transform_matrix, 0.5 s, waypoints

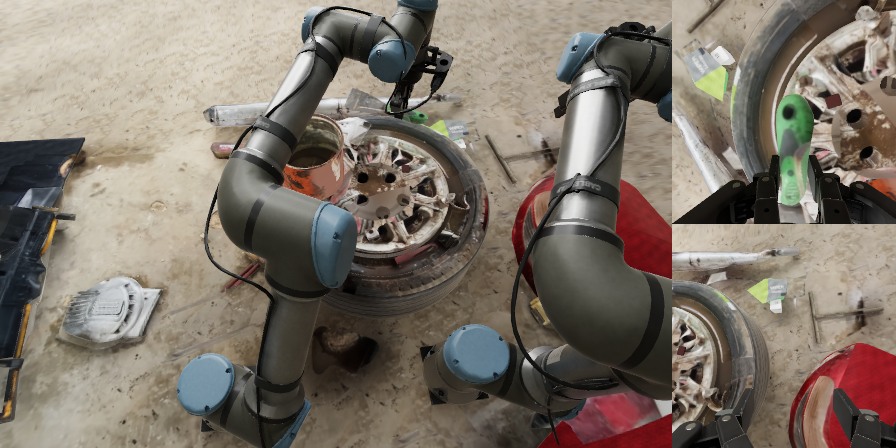R 439 -560 421, 34 14 -93, 2 -99 -14, 76. L 584 -216 338, 8 -4 -100, -87 49 -9, 30. Camera -160 11 1053, 51 -3 -86, -10 -99 -2
right matrix: 0.940 0.024 0.341 0.439 -0.023 -0.991 0.135 -0.560 0.341 -0.135 -0.930 0.421; gripper: 0.076
left matrix: -0.489 -0.869 0.076 0.584 -0.872 0.487 -0.041 -0.216 -0.001 -0.086 -0.996 0.338; gripper: 0.030

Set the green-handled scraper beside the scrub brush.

right matrix: 0.940 0.026 0.340 0.439 -0.022 -0.990 0.137 -0.561 0.340 -0.136 -0.931 0.421
left matrix: -0.413 -0.899 0.145 0.638 -0.911 0.411 -0.043 -0.029 -0.021 -0.149 -0.989 0.380; gripper: 0.000
